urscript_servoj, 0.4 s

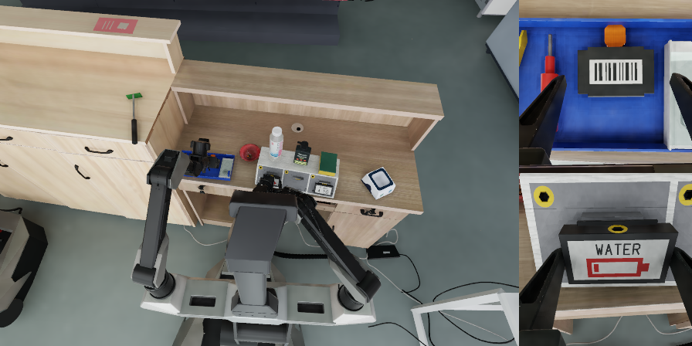R joints 48 156 -71 -66 -54 15, 433 -38 58, 93 -15 -33, -15 -99 1, 76. L joints -10 140 -78 -22 7 -4, 527 249 64, 67 -2 -74, -4 -100 0, 80. Camera -152 -27 1104, 51 3 -86, 6 -100 -1
servoj([0.8309, 2.7196, -1.2317, -1.1535, -0.9408, 0.2691]) # right
rq_move(71) # right
servoj([-0.1689, 2.4500, -1.3553, -0.3763, 0.1190, -0.0675]) # left
rq_move(60) # left

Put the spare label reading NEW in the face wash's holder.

servoj([0.8211, 2.7388, -1.2572, -1.1514, -0.9282, 0.2723]) # right
rq_move(170) # right
servoj([-0.1620, 2.5175, -1.3152, -0.4855, 0.1016, -0.0622]) # left
rq_move(59) # left
